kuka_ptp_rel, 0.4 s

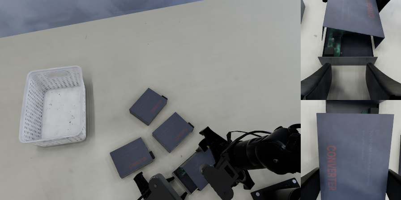R joints 36 73 -18 21 26 -98, 148 -162 41, 17 23 -96, 88 40 25, 74. L joints -82 109 -26 -18 -44 3, 108 -57 20, 34 -74 -58, -91 -42 0, 40. Camera 66 21 620, 45 -12 -88, -25 -97 0

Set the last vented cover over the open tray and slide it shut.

R: PTP_REL {A1 -1.48, A2 4.59, A3 -3.18, A4 0.37, A5 1.95, A6 -2.16}
R: GRIP(61.8)
L: GRIP(40.2)
